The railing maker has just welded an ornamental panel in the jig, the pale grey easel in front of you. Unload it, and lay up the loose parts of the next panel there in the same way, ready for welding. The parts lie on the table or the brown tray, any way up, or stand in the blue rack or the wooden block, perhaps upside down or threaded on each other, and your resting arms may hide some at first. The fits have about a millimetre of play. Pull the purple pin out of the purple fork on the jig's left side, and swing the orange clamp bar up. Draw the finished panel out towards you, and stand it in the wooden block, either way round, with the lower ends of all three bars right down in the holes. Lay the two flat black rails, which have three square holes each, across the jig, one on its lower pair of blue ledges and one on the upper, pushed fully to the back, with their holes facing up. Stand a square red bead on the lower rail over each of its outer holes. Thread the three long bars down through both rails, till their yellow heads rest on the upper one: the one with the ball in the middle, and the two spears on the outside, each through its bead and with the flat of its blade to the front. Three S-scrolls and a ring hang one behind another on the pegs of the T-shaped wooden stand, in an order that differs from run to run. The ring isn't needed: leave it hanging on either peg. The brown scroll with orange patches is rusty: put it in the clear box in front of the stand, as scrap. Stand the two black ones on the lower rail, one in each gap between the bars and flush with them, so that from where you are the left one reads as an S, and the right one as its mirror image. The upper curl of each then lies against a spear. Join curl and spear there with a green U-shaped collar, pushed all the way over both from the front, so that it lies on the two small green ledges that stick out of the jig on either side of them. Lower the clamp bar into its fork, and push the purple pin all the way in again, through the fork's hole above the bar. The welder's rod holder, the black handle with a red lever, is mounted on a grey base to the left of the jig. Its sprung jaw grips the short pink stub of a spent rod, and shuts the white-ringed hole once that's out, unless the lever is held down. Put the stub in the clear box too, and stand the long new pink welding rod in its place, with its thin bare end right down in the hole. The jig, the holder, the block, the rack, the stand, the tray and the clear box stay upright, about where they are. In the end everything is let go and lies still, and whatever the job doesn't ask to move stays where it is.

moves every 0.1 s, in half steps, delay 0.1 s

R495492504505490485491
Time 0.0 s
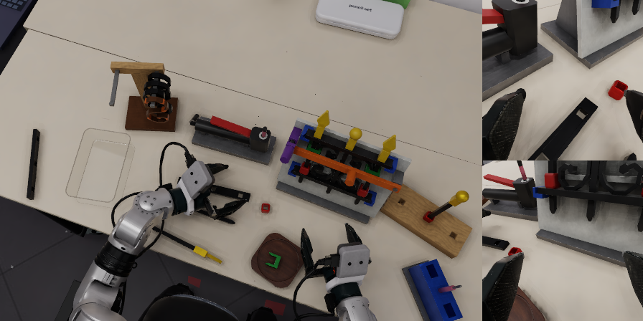C569 R539713297483525595598515514082e537709212 L498721321587533537543486411082e436707265

R491484510510480471491
R482472515517468453483
R479460518523464447487
R472444523529460440478
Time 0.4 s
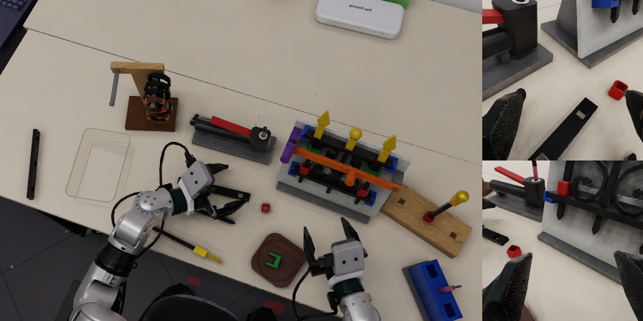C569 R537709299474522594595490529062e542707213 L498721321587533537543486411082e436707265

R467434525532458437483
R463432533535460434484
R464438535538462435491
R470448539538462437500
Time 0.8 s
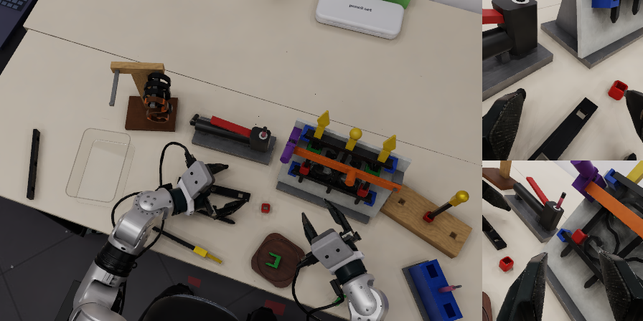C569 R530696305457515589573448544039e550702220 L498721321587533537543486411082e436707265

R474458539540462436500
R482464539538466437500
R489468534537468437500
R496470529530474444500
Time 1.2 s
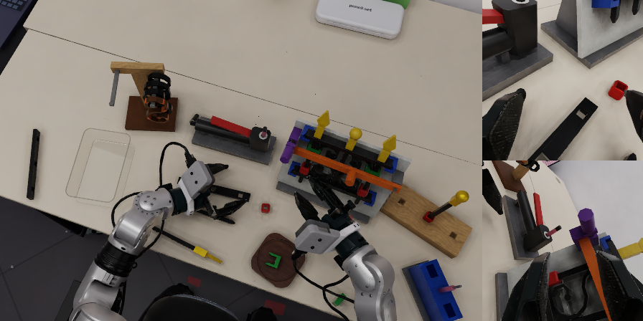C569 R525689312443513581537416540038e555698230 L498721321587533537543486411082e436707265

R501470525529478451500
R506480515517488470500
R507490508508496486500
R510494503
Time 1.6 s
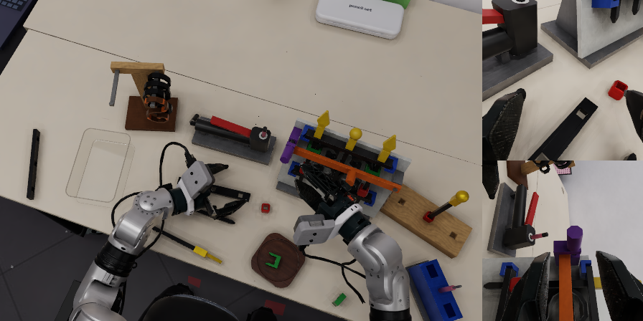C569 R524686315437517576514406533038e557694236 L498721321587533537543486411082e436707265

R510490505
R510488505
R510488505
R508486505
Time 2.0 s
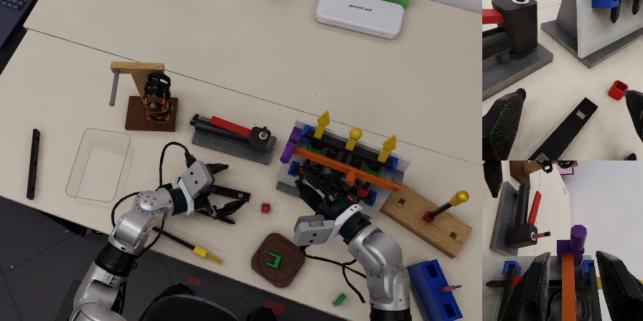C569 R524687315437517576513406533038e557693236 L498721321587533537543486411082e436707265

R508486505
R508486505
R510486505
R508486505
R508488504
R508490504
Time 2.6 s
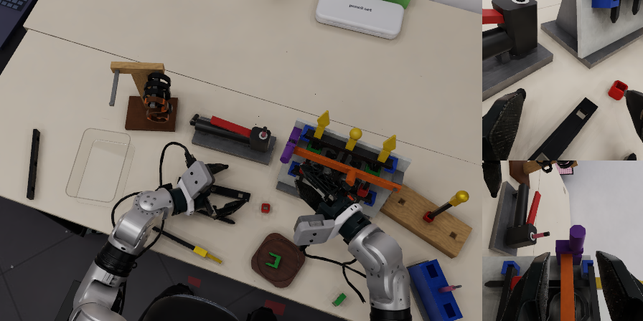C569 R524686315437517576513406532038e556693237 L498721321587533537543486411082e436707265

R508490504
R507488502
R507490502
R507488502
R508488504
R507490502
R507488502
R507490502
R507490502
R507488502
R507490502
R507490502
R497490516
R488492526503504501500
R490494525
R493496522
R493494522
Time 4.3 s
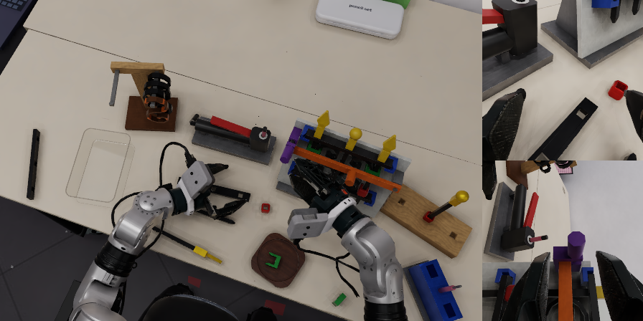C569 R522687318438517576514406532038e555694240 L498721321587533537543486411082e436707265

R492494520
R494494519
R499492513
R497492514501502502500
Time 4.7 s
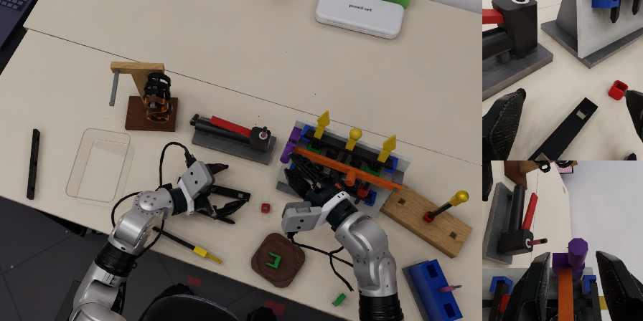C569 R520687321438518576513406533038e554694242 L498721321587533537543486411082e436707265

R497492514
R495490517
R500492511
R503490508
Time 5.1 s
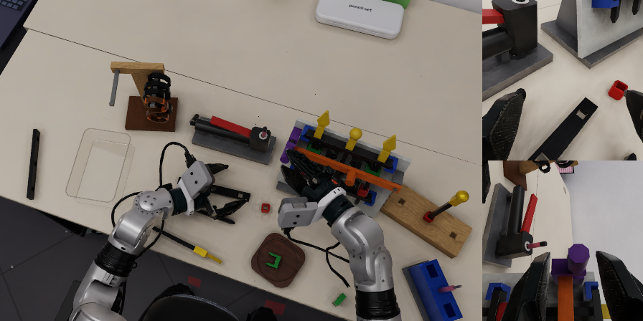C569 R518688322438518576514407533038e553694244 L498721321587533537543486411082e436707265

R504490505503502501469
R506490504503502501469
R506488504504502500483
R505494502502500499492
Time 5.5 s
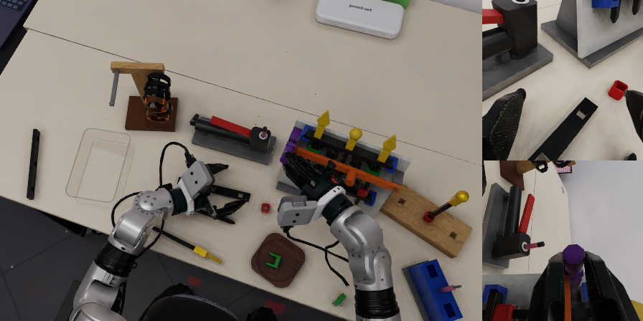C569 R518687323438517577515407532016e553694244 L498721321587533537543486411082e436707265

R505494502502500499492
R505494502500500500492
R503494503
R505494502
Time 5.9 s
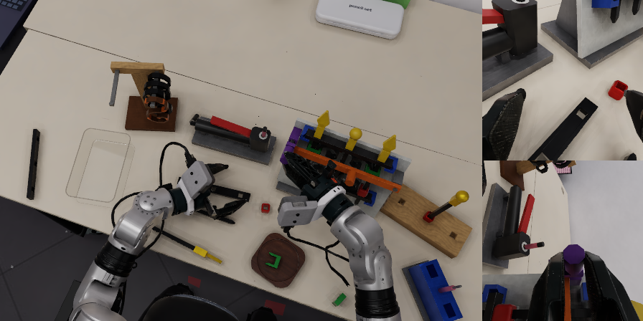C569 R519687323438517576514406532016e553694244 L498721321587533537543486411082e436707265

R504494500
R503494501
R503494501
R505494502
R504494500
R503494501
R503494501
R504494500
R504494500
R503494501
R503494501
R503494501
R503494501
R503494501
R503494501
R504494500
R503494501
R503494501
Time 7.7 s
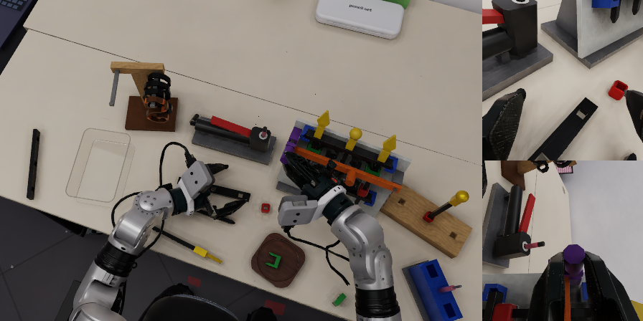C569 R519687323438518576514407533016e553694244 L498721321587533537543486411082e436707265

R503496501
R496490484
R492484467
R485480454
R485480454
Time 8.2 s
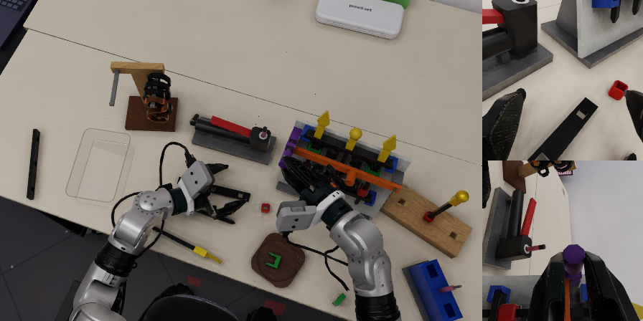C569 R517685318438517576514407533016e554694241 L498721321587533537543486411082e436707265

R486490452497498492490
R488504449496494484490
R491528448493486469490
R497552446490480457490
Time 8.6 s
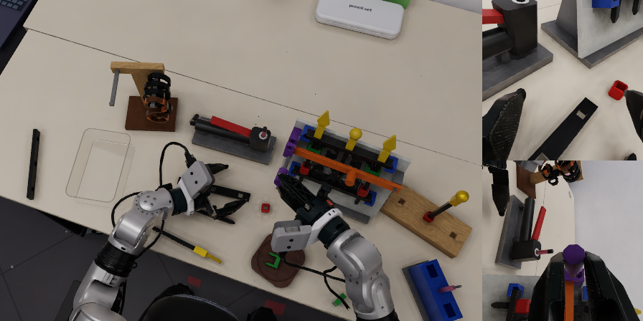C569 R515686309437526573504407536016e557693236 L498721321587533537543486411082e436707265

R510572447489476440490
R518588446487474430490
R540600453484478423490
R557604458483480419490
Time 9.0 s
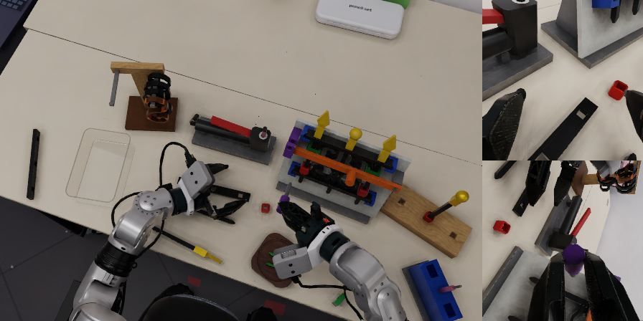C569 R519700300444556561463417541016e561688232 L498721321587533537543486411082e436707265

R576602453475482422490
R592600444466484425490
R587584436466482425490
R576570434472478425490
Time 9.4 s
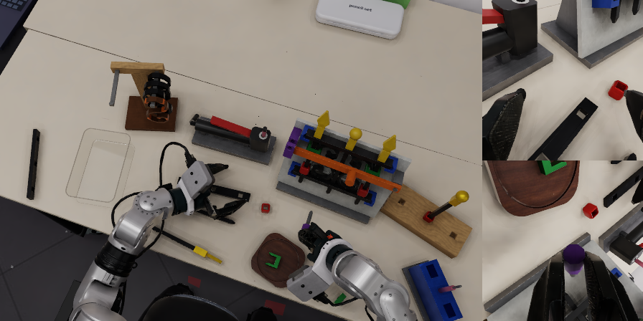C569 R533716290471586543425452546016e564683230 L498721321587533537543486411082e436707265

R557550441482476428490
R543536450490476431490
R530536465495482446490
R525542476497486458490
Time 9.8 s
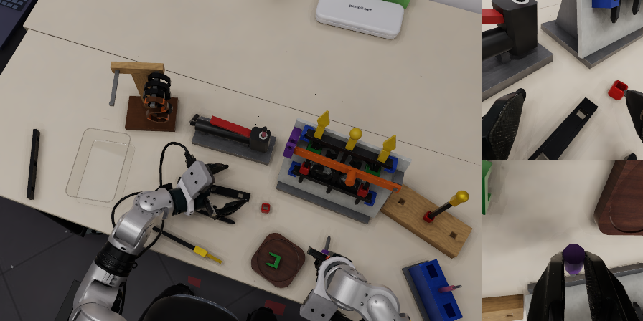C569 R540723281502594534407489536016e564681229 L498721321587533537543486411082e436707265

R516542486497494475490e499506498
R511536494500496487490e499502498
R506524498
R504514499
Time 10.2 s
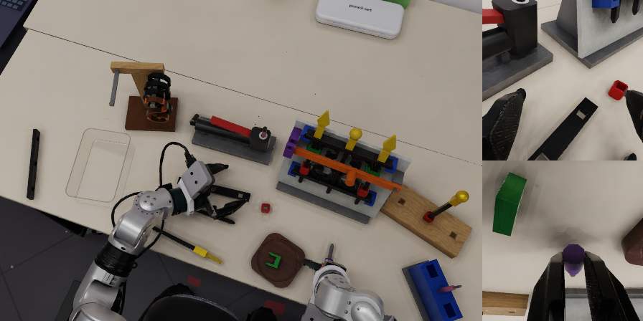C569 R542729279511594533405500533016e564682229 L498721321587533537543486411082e436707265

R504508499
R503506497
R503506497
R503506497
R504506499
R503506497
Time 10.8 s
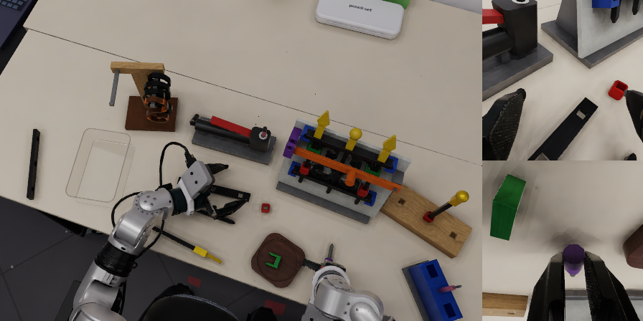C569 R542729279511594533405499533016e564682229 L498721321587533537543486411082e436707265

R504504499
R504504499
R504504499
R502504499
R502504499
R504504499
R504504499
R504504499
R502504499
R502504499
R504504499
R504504499
R502504499
R502504499
R504504499
R504504499
R502504499
R502504499
R504504499
R504504499500502500522
R502504499500502500522
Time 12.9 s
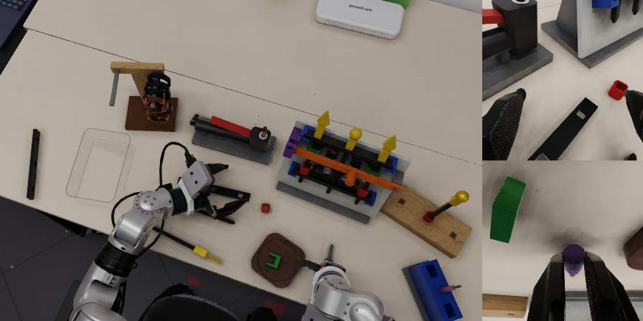C569 R542730279511594533406499533021e564682228 L498721321587533537543486411082e436707265

R500482494500502500515
R498460490
R498442501507506508500
R497438516513514517500
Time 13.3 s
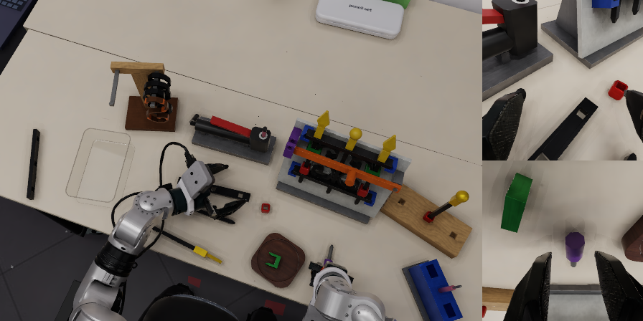C569 R542724279511593534406498534036e565679228 L498721321587533537543486411082e436707265

R508434544524526530500e509458490
R512428566530536540500e506464493
R521426575537546553500
R523426579540550562500
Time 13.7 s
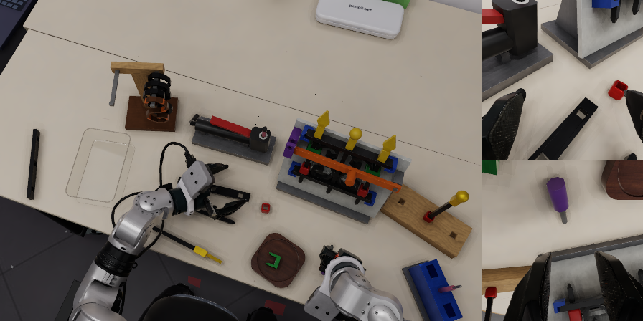C569 R543713288500588548417473549036e566673225 L498721321587533537543486411082e436707265

R522428564541550566500
R518432553545550569500
R510434539547546570500
R505430537553544568500
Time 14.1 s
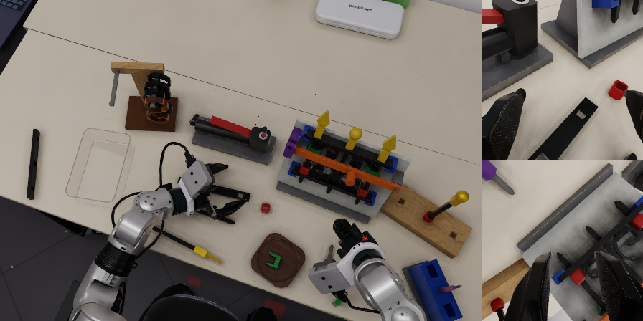C569 R546704296484571568454434559036e566674221 L498721321587533537543486411082e436707265

R505426537554540565500
R510422539553540563500
R518428538546534555500
R526438535539530547500
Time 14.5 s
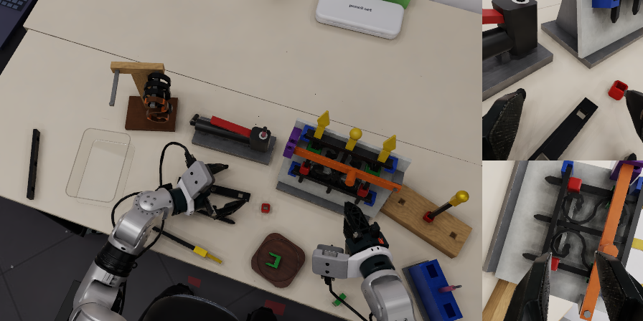C569 R546693302481541589498409541036e564680216 L498721321587533537543486411082e436707265

R520462520523520528500
R516482509510510511500
R510490503504504500500
R505492502
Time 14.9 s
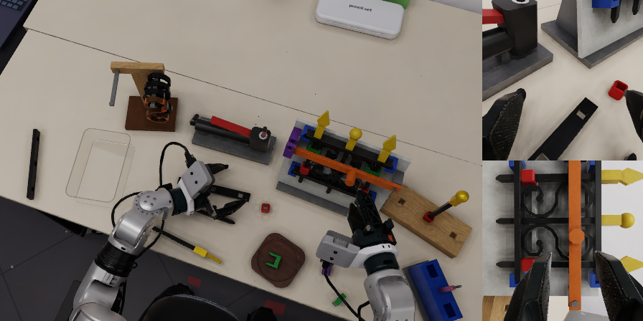C569 R548689305484531594512406533036e563685217 L498721321587533537543486411082e436707265

R505494502
R505494502
R505494502
R504494500
R504496500
R504496500
R504496500
R504496500
R504496500
R504496500
R504498500
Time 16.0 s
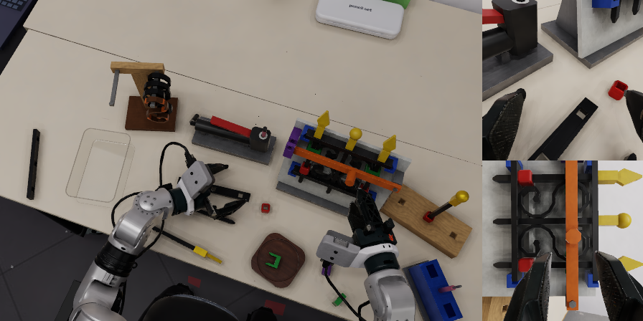C569 R549688305484530594512406532036e563685217 L498721321587533537543486411082e436707265

hold
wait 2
R499506515
R496510529
R491516540
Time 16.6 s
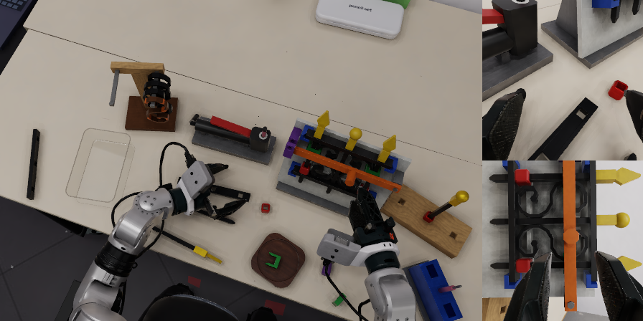C569 R548688307484528595513406530036e563685219 L498721321587533537543486411082e436707265

R493520539
R494520534496500500492
R496516529496500500492
R497512516497500499483
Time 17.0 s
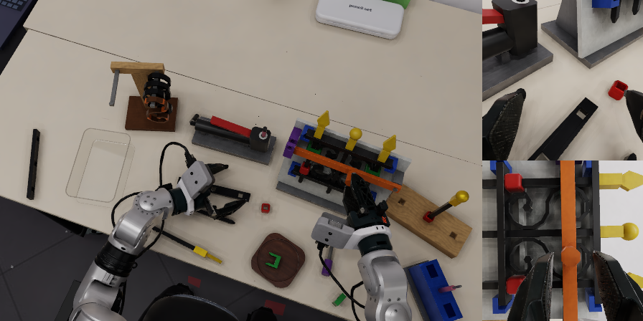C569 R547690314484529594514406531029e562687225 L498721321587533537543486411082e436707265

R498508507497500499487
R499502503499500498493
hold
hold
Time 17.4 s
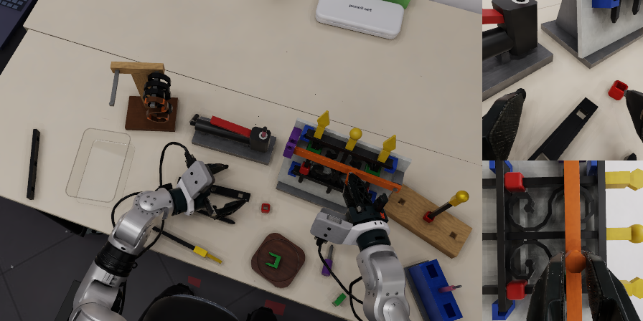C569 R547691314484529594514406532016e562688227 L498721321587533537543486411082e436707265

hold
R500490504505504513500
R502478506510510526500
R508468505516514537500
R513460506518516538500
R517456505520516537500
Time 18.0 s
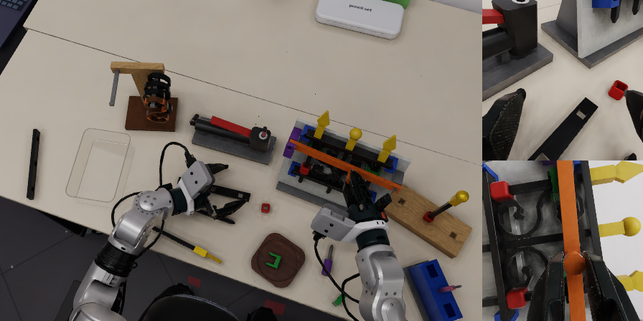C569 R548688316486522597532409525016e560691228 L498721321587533537543486411082e436707265

R519456506518516538500
R522460502518516538500
R524462502518516538500
R526462501518516538500
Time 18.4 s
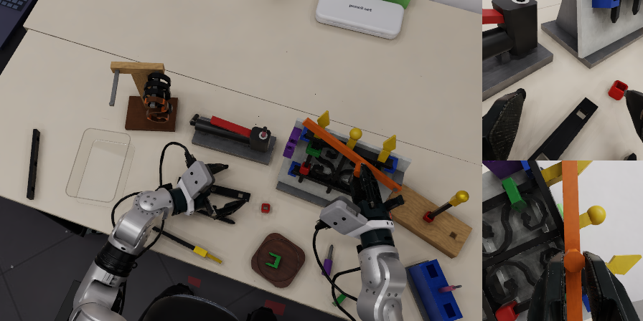C569 R551682317492509599554417512016e557695229 L498721321587533537543486411082e436707265

R527464498518516538500
R529468498518516538500
R530468495518516538500
R532472495518516536500
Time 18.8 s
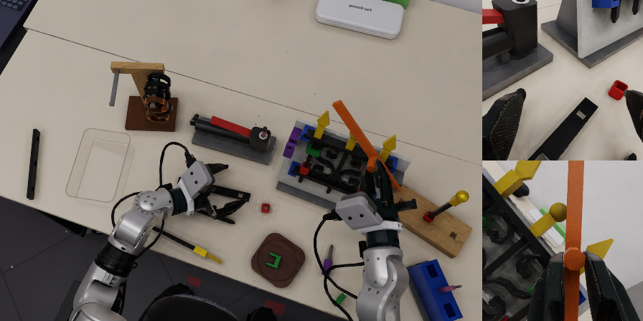C569 R555678317501498600573432498016e553699231 L498721321587533537543486411082e436707265

R531474493516516537500
R531476491518514536500
R531476491518514538500
R530478489518514538500
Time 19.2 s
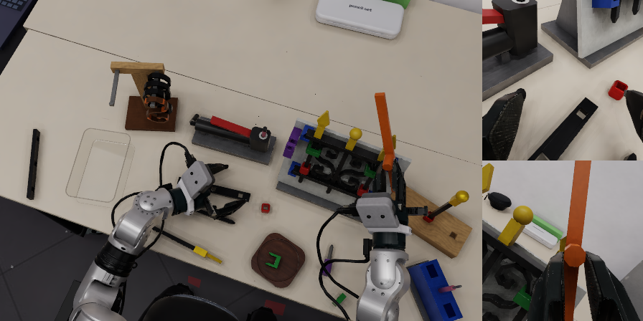C569 R562675316513491599586451484016e549702233 L498721321587533537543486411082e436707265

R528482490518514536500
R516486492512508521500
R512488493511506519500
R511490494511506519500
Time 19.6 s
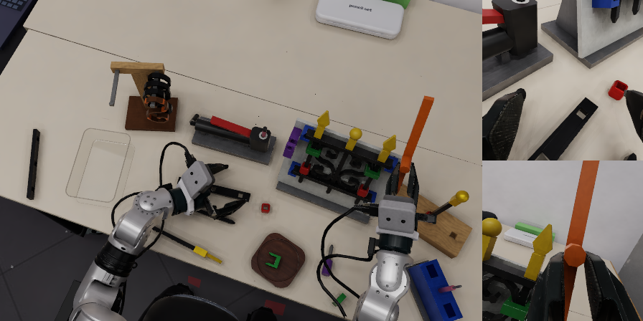C569 R567673314522487597591468474016e545705235 L498721321587533537543486411082e436707265

R509490495510506520500
R507492495509504518500
R505492496511504517500
R501492497509502512500
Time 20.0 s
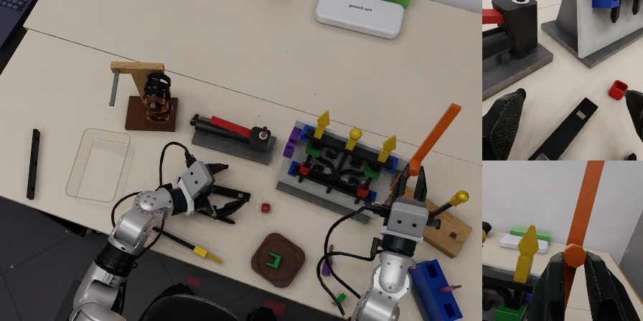C569 R570673313529485594593482468016e543706236 L498721321587533537543486411082e436707265

R501492497509502512500
R503492497509502514500
R497492499508500510500
R494490500
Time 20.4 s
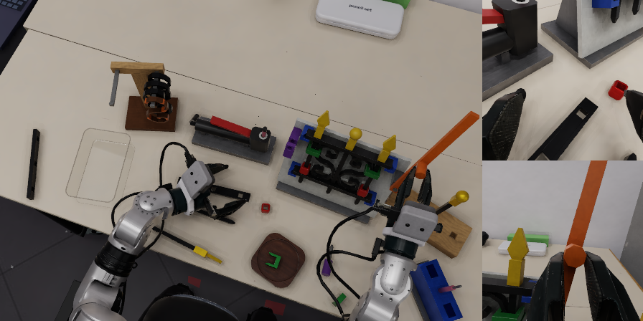C569 R572674312533485593593491465016e541706237 L498721321587533537543486411082e436707265

R492490501
R492490503
R492490503
R492490501
R492490501
R492490501
R492490501
R492490503
R492490503
R492492503
R492492501
R492492501
R492492503
R492492503
R492490501
R492492501
R492492503
R492490503
R492492503
R492492501
R492492503
R492492503
R492492503
R492492501
R492492503502500499517
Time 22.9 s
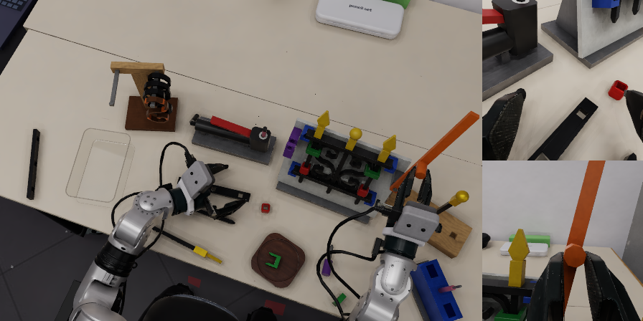C569 R572673312533485593593491465016e541707237 L498721321587533537543486411082e436707265

R494492502502500499517
R483500483499496498510
R475512460
R480524452499500503500
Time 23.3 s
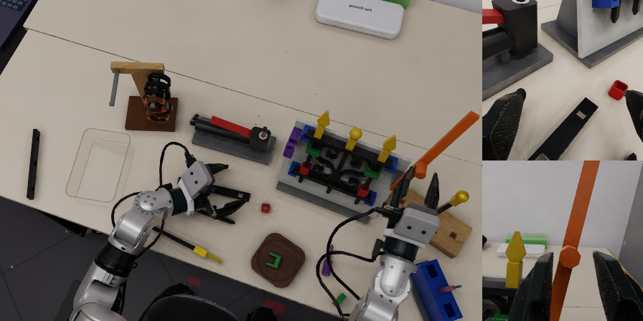C569 R572674308536484592592491463033e540708235 L498721321587533537543486411082e436707265

R488532455500502506500
R518552468496510508500
R542566476492516507500
R561582482490522512500
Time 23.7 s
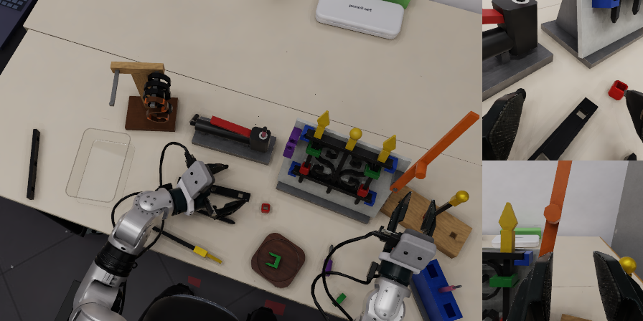C569 R575682301542488590590494457033e536711229 L498721321587533537543486411082e436707265

R572594482489528517500
R565590480491528516500
R557586481490526514500
R530554489492516507500
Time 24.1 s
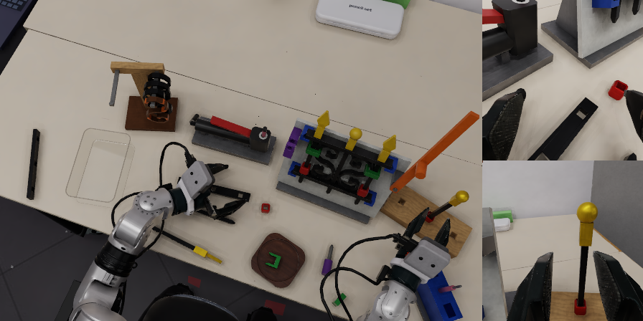C569 R587697298558498581581500442033e533712227 L498721321587533537543486411082e436707265

R509526497495506504500
R494504502
R492502503
R491502505
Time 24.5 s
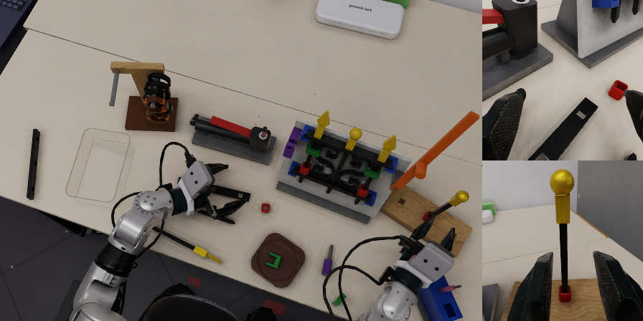C569 R590701296562501579579501438033e532712227 L498721321587533537543486411082e436707265

R491500505
R491500505
R491500505
R489500506
R489500506
R489500506
R491500505
R491500505
R492500503
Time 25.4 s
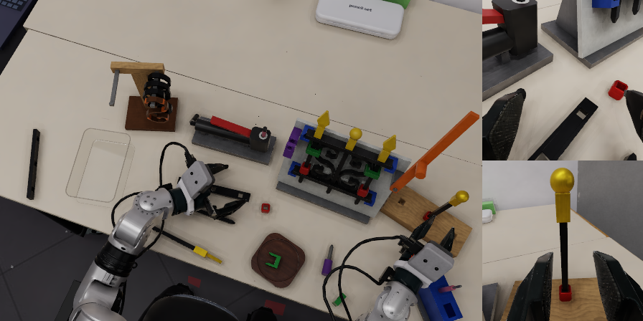C569 R590701296562501579579501438033e532712227 L498721321587533537543486411082e436707265

R494500502
R494500502
R494500502
R494500502
R494500502
R494502502
R494502502
R494502502
R494502502
R494502502
R494502502
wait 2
R506494515501496497500
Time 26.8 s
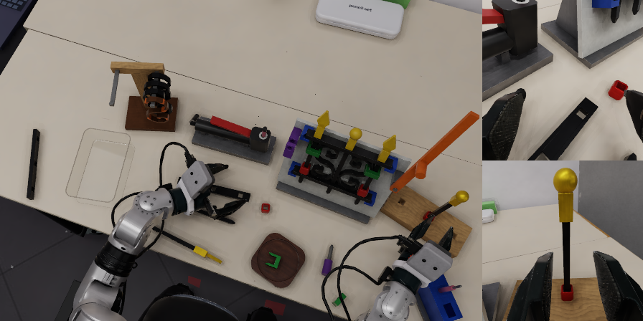C569 R589701297561501579579501439033e532712228 L498721321587533537543486411082e436707265

R510488526503494497500
R510492526
R510496522
R511498519
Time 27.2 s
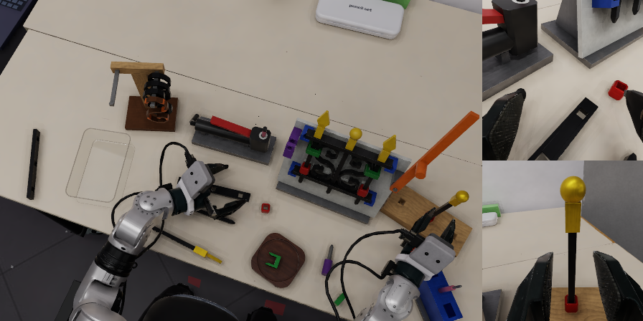C569 R590700300559499581581501441033e534711230 L498721321587533537543486411082e436707265

R514496520
R513498517
R513498517
R512496515
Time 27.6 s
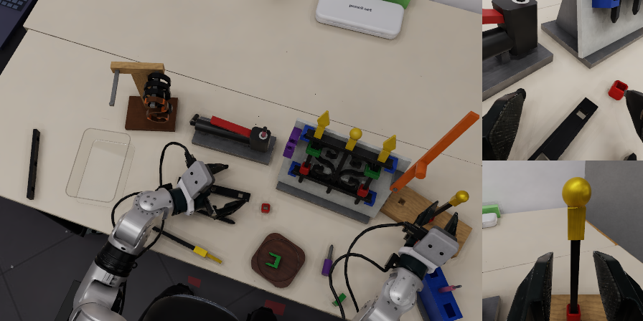C569 R592700303559500581581501441033e536710232 L498721321587533537543486411082e436707265

R511496513
R507496508
R504494505
R503494501499500498466
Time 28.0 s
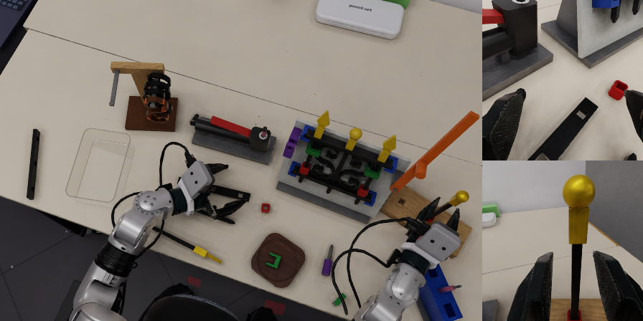C569 R593700305559500581581500441033e536710234 L498721321587533537543486411082e436707265

R503496501499500498466
R503496501500500500481
R503496501502500499493
R503494501502500499493
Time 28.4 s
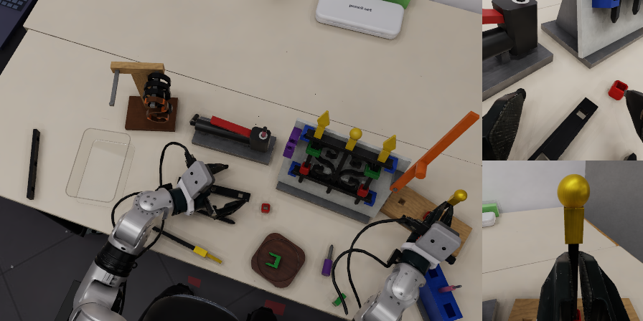C569 R593700305559500581581500441007e537710234 L498721321587533537543486411082e436707265

R503494501502500499493
R503496501
R503496501
R503496501
R503496501
R501496502
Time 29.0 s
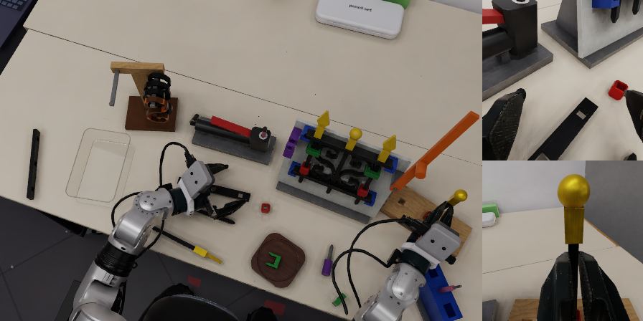C569 R593700305559500581581500441007e537710234 L498721321587533537543486411082e436707265

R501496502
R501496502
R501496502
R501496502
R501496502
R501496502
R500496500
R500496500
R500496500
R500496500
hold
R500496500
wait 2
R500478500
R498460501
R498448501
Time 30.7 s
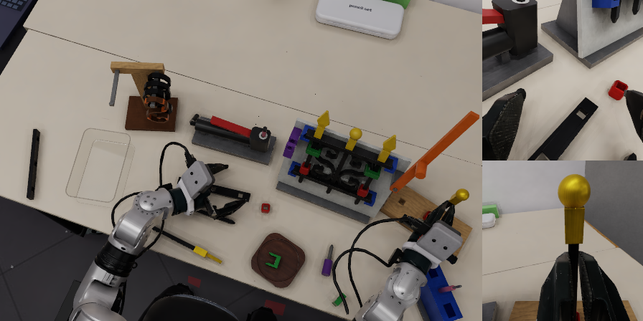C569 R593697305559499581581499441008e538709235 L498721321587533537543486411082e436707265

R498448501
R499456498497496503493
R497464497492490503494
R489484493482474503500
